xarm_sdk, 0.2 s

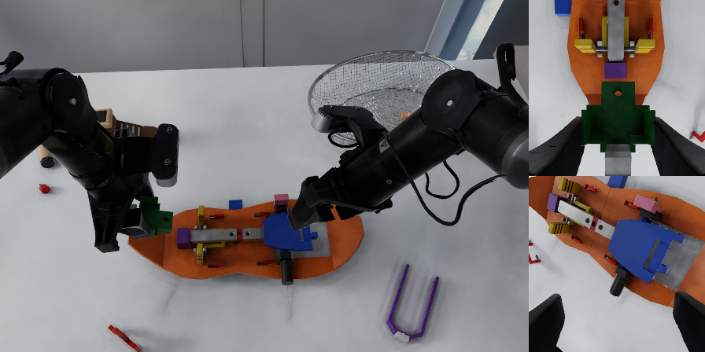R 354 -90 150, -1 52 -85, 39 -78 -48, 83. L 373 148 132, 1 -19 -98, -100 -1 0, 51. Camera 83 -6 643, 56 -2 -83, -3 -100 0
right.set_servo_cartesian([354.0, -90.1, 149.7, -150.5, -11.2, 20.4])
right.set_gripper_position(706)
left.set_servo_cartesian([372.5, 147.8, 131.9, -179.8, -11.1, -89.2])
left.set_gripper_position(432)

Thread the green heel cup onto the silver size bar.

right.set_servo_cartesian([362.3, -92.8, 135.3, -163.2, -17.7, 48.6])
right.set_gripper_position(718)
left.set_servo_cartesian([372.8, 148.2, 131.8, -179.8, -11.0, -89.1])
left.set_gripper_position(76)
